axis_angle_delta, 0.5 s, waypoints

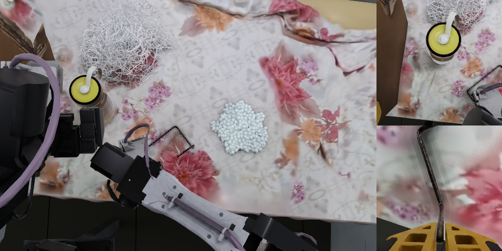R 171 45 50, 1 1 -100, 30 -95 -1, 5. L 271 173 321, 48 -1 -88, 1 -100 2, 94. Camera 155 3 851, 19 -7 -98, -2 -100 7

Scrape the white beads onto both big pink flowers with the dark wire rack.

right position: 1.9 -3.3 4.6; rotation: 0.04 0.04 -1.00 12.4; gripper: 0.0
left position: 0.0 0.0 0.0
